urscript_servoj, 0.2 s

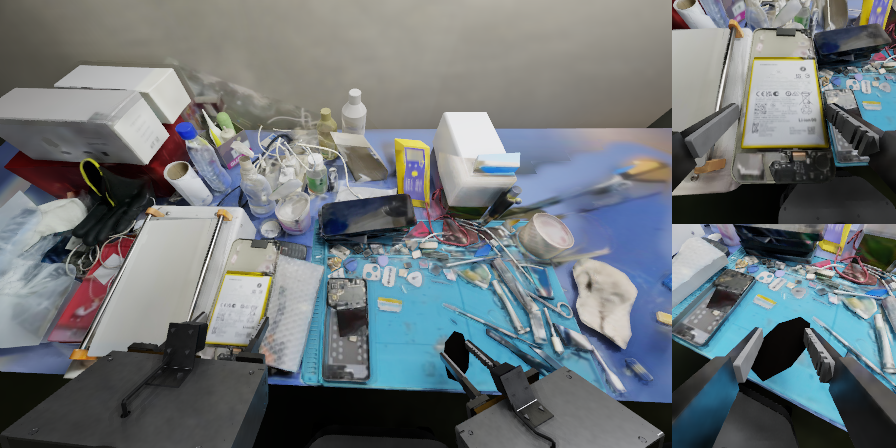R joints 140 -91 -23 69 -1 -51 -81, 450 -67 78, 67 30 -68, 40 -92 -2, 35. L joints -94 -93 149 -101 34 81 -54, 474 233 152, 68 -2 -73, -5 -100 -1, 74. Camera 434 93 466, 50 4 -86, 3 -100 -3
servoj([2.4516, -1.5853, -0.4029, 1.2075, -0.0214, -0.8980, -1.4145]) # right
rq_move(139) # right
servoj([-1.6406, -1.6145, 2.5996, -1.7659, 0.5866, 1.4143, -0.9510]) # left
rq_move(14) # left

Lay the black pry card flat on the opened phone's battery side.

servoj([2.4480, -1.5885, -0.4039, 1.2071, -0.0265, -0.8998, -1.4109]) # right
rq_move(150) # right
servoj([-1.6376, -1.5928, 2.6051, -1.7675, 0.5528, 1.3592, -0.9168]) # left
rq_move(48) # left
